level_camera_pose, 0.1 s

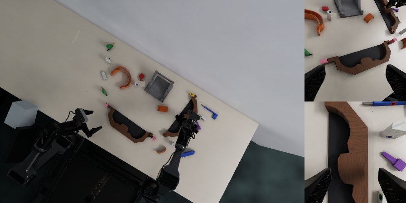R 221 1252 -18, 22 94 27, 79 -1 -62, 76. L -320 1060 -14, 65 73 22, 54 -25 -81, 100. Camera 1314, -1 100 8, 100 1 0
R555813245522594527579499438076 L420765247565573522554475419100

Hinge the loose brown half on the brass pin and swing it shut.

R555813246522594527579499439076 L420765247565573521554475419100
